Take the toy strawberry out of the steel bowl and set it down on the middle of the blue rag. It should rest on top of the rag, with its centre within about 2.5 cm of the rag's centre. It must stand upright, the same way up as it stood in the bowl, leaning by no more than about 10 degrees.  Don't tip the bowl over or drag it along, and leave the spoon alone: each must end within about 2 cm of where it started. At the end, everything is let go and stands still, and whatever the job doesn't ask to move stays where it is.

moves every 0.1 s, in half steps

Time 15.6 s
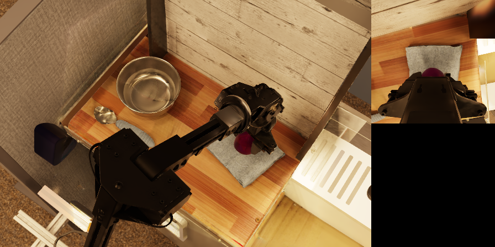C566 R527701328499600500435500576034

R503538494500498500490
R501532494
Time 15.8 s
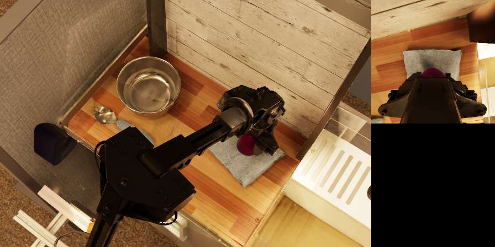C566 R529703328501600501434500575034

R501526496498498502490
R497524492
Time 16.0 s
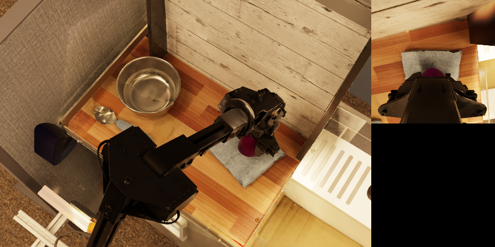C566 R529704328501600501433500575034

R497524494
R500524498
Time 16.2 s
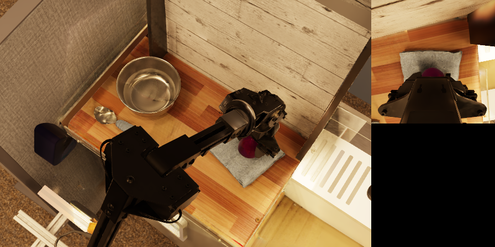C566 R529705328501600501433500575034

R497528496
R496524497498498500490
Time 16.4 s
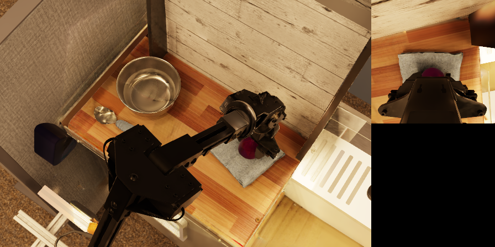C566 R529707328501600501433500575034

R495518495
R495514495
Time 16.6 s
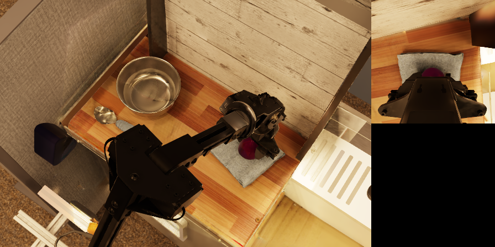C566 R529707328501600501433500574034

R494512497
R494512497
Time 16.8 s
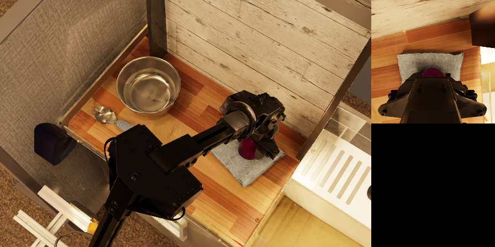C566 R529708328501600501433500574034

R496512497
R497508496
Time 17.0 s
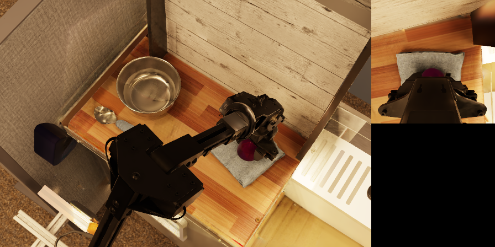C566 R529709327500600501433500574034

R498504498
hold
hold
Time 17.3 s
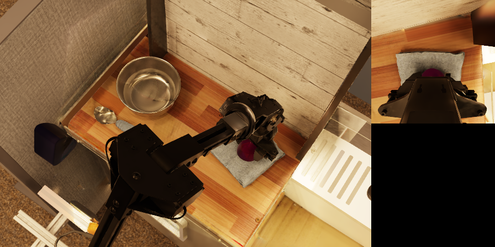C566 R529709327500600501433500574034

R498502500500500500515
R500500500500500500515
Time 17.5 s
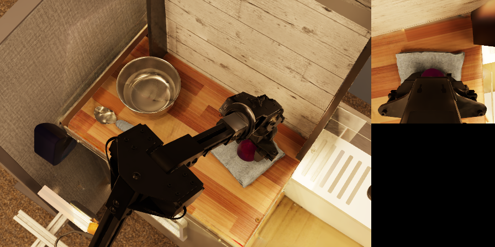C566 R529709327500600501433500574042

R498502500500500502511
hold
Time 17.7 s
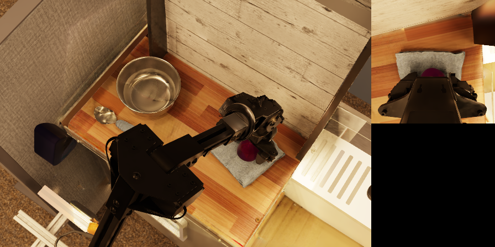C566 R529709327500600501433500574047

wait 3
R502484500
R502470500
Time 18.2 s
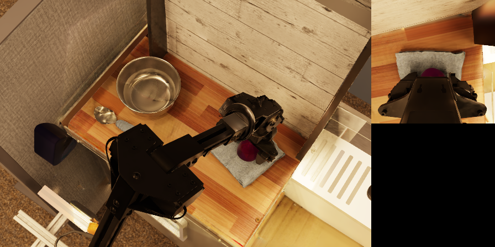C566 R528709327499600500433500574047

R502450500
R502434502
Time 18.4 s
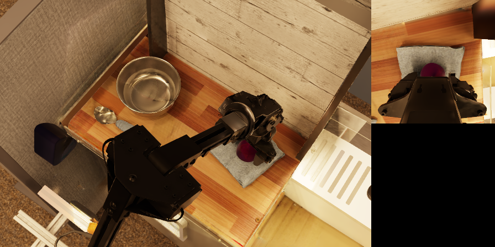C566 R527706326497600498433500574047

R503426504
R507428505
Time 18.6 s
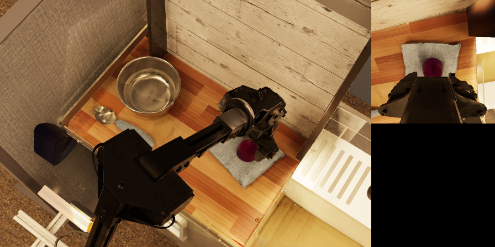C566 R527700326497600498433499574047

R507452505
R505476505
